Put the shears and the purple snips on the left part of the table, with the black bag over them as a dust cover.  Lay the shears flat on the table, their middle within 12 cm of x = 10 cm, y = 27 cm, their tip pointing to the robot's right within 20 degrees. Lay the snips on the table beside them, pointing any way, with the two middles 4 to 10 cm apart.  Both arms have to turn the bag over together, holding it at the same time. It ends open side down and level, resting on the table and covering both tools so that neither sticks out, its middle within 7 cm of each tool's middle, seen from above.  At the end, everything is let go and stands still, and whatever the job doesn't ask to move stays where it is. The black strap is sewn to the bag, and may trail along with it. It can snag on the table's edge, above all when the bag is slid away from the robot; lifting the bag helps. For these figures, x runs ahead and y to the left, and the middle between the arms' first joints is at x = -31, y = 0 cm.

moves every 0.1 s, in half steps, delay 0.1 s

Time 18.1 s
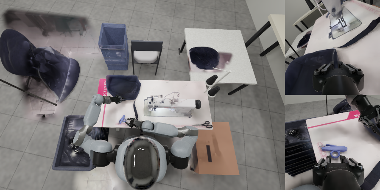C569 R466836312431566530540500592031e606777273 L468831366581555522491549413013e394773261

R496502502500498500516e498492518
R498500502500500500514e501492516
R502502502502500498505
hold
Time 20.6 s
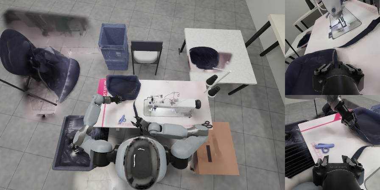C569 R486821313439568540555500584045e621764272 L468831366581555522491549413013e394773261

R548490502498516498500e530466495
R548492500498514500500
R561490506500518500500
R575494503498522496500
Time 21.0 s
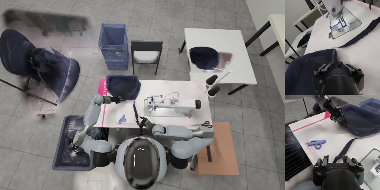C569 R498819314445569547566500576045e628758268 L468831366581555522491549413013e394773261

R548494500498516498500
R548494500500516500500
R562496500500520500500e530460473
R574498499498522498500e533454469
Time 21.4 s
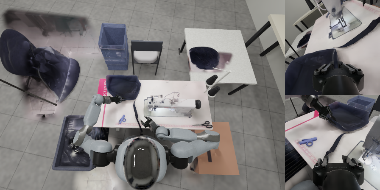C569 R510818315453570554575500566045e634752261 L468831366581555522491549413013e394773261

R550500497498514498500
R550500499500516500500
R564498500500520500500
R576500499498522498500
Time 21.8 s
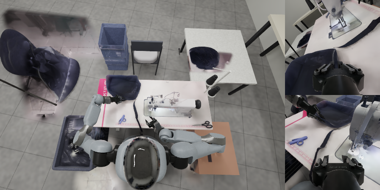C569 R522818315461570559583500555045e639745256 L468831366581555522491549413013e394773261

R550500499498516500500
R550500497500516500500
R564500498500520500500
R576500499500522498500
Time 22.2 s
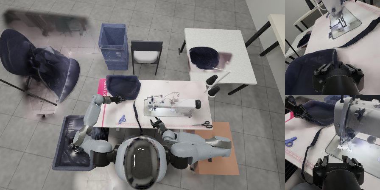C569 R534817315469571564590501543045e643738250 L468831366581555522491549413013e394773261

R552500497498516498500
R550500497498516500500
R562498500500520500500
R576502499500522498500
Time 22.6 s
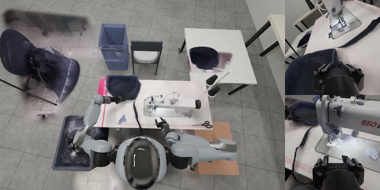C569 R547817316478571567595500530045e645730245 L468831366581555522491549413013e394773261

R550502497500516500500
R552502497498516500500
R564500498498520500500
R576498501500522498500
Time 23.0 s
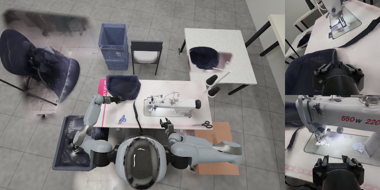C569 R559817315487571569599501517045e647723241 L468831366581555522491549413013e394773261

R550500499500516498500
R552502499498516500500
R564502498498522502500
R576500499498524498500
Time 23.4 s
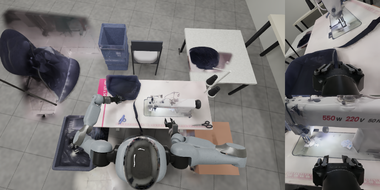C569 R571817315497572570600502503045e648716238 L468831366581555522491549413013e394773261

R572502493496528500500
R574502493494534505500
R548500498496522502500
R550498499496522502500
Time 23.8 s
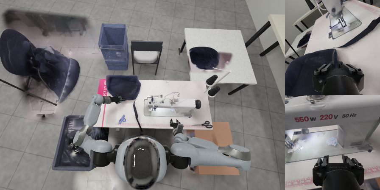C569 R585818314509575566598503483045e648710236 L468831366581555522491549413013e394773261

R566502492495532507500
R546498500498522502500
R546500500496522502500
R560504494495532507500
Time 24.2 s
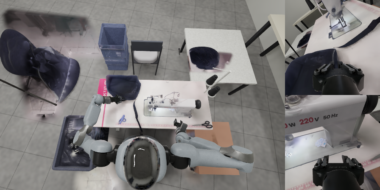C569 R595818312519578560594505465045e648706234 L468831366581555522491549413013e394773261

R546498502498520502500
R546498500498520502500e498476502
R562502492495532507500e498470500
R548502496496520502500
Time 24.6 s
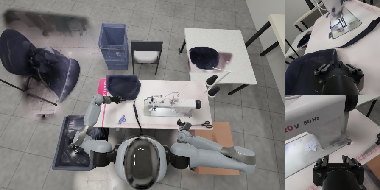C569 R605819310526581553584507447045e647703233 L468831366581555522491549413013e394773261

R548500500496520502500
R561504490493532507500
R551496503498522502500
R551496503498520502500
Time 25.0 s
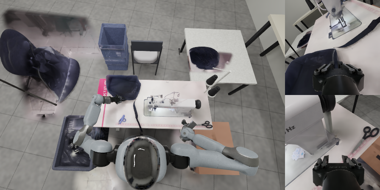C569 R615819308532584544573507432045e647698232 L468831366581555522491549413013e394773261

R562502492495532507500
R550498501498522502500
R551496503498520502500
R562502494494532505500
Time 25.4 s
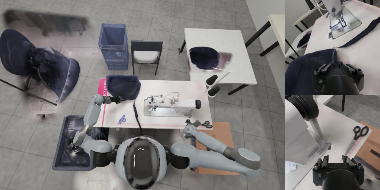C569 R625820306536587535560507420045e646696230 L468831366581555522491549413013e394773261

R553496503498522500500
R549498503498520502500
R562502492493532507500
R552498501496522502500
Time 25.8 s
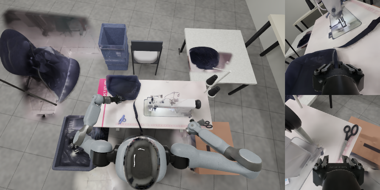C569 R634821304538589523543505410045e646695229 L468831366581555522491549413013e394773261

R553498503498522502500
R562502492495532507500
R552498501498522502500
R549502503498518502500
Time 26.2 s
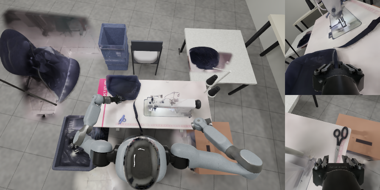C569 R645821303539591513526503403045e646695228 L468831366581555522491549413013e394773261

R548512494494522505500
R548508500496520502500
R528516503498512500500
R518524504
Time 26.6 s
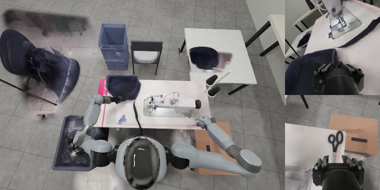C569 R653823301538592505513500401045e646697229 L468831366581555522491549413013e394773261

R512528503500502500500
R512524497500504500500
R510518497
R508518497
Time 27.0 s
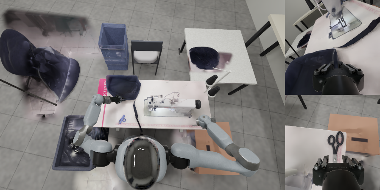C569 R656827302538592505510501400045e647700231 L468831366581555522491549413013e394773261

R506518497498502502500
R506518497
R508516499
R504512500
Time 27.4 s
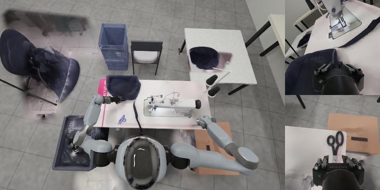C569 R657830302538593504509500400045e647702231 L468831366581555522491549413013e394773261

R500506498
hold
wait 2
R508516501
R514530505
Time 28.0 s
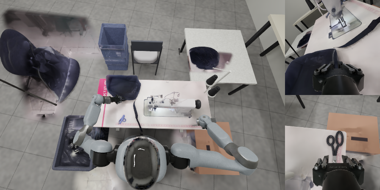C569 R657831302537593504509500400045e647703232 L468831366581555522491549413013e394773261

R516532502
R512526501
R508516499
R504510500
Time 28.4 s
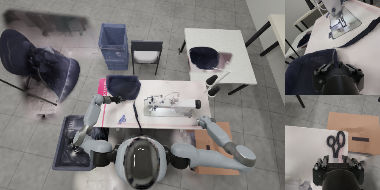C569 R660836302537593504509500400045e647706234 L468831366581555522491549413013e394773261

R504504500500502500460
R502502500500502500460
R500500500500500500466
R500500500500500500483
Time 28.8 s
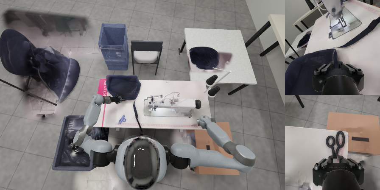C569 R660837302537593503508500400019e647706234 L468831366581555522491549413013e394773261

R500500500500500500483
R500500500500500500483
R500476496
R499450490
R501434492
R501432494
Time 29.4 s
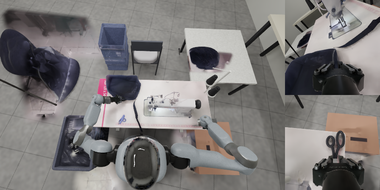C569 R660831300537593502508500400019e647702232 L468831366581555522491549413013e394773261

R500458498
R500482504
R496498502
hold
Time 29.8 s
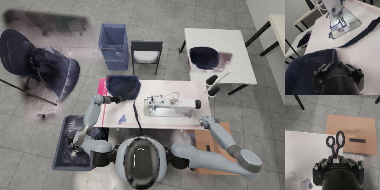C569 R660825299538593503508500400019e646696229 L468831366581555522491549413013e394773261

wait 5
R472498503500490500490
R442496501498478502490
R422496499498472502490
R423496497498474502490
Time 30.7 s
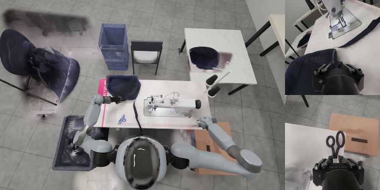C569 R653824300537593507518500402019e646696228 L468831366581555522491549413013e394773261

R421496495498474504490
R423496497498474502490
R453498496498484502490
R449500497498484502490
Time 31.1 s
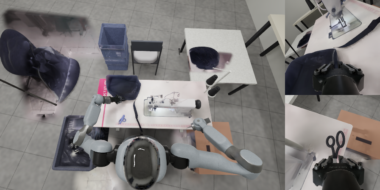C569 R639823300534593512534500406019e646695228 L468831366581555522491549413013e394773261

R440498500498478502490
R421498497498472504490
R451500497498484502490
R451500497498484502490
